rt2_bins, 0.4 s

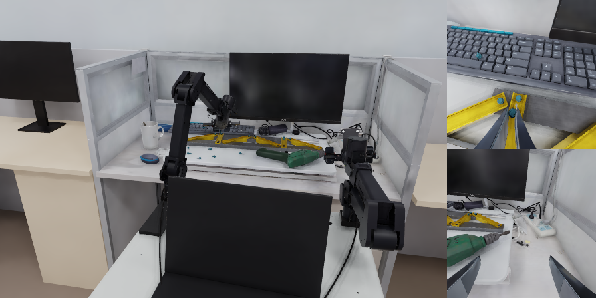R 243 -293 111, 99 2 -11, 3 -99 11, 88. L 502 247 56, 74 23 -63, 30 -95 0, 9. Camera -964 -97 593, 90 20 -39, 22 -98 1

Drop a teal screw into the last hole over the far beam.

0 128 128 128 128 128 128 0 129 128 122 128 128 128 255
